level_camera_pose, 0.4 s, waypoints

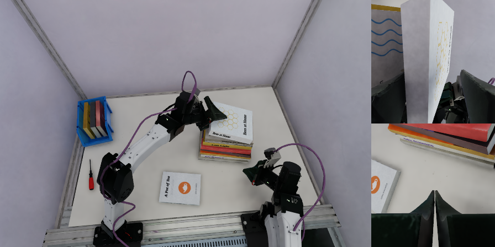R 239 856 312, -51 42 75, 83 46 31, 0. L 123 711 480, 81 39 44, 48 -87 -10, 62. Camera 976, -2 84 54, 100 2 0
R560714328449542575583546531000 L531678370581539544548413490062

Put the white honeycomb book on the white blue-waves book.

L523683371573552545561421492062
